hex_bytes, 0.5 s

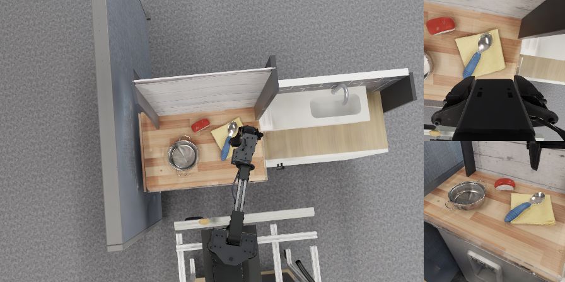R 93 1148 136, 2 99 12, 97 -5 24, 52. Camera 1293, 0 99 11, 100 0 0

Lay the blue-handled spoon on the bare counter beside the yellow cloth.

7E7668A2182073EC1C2F1
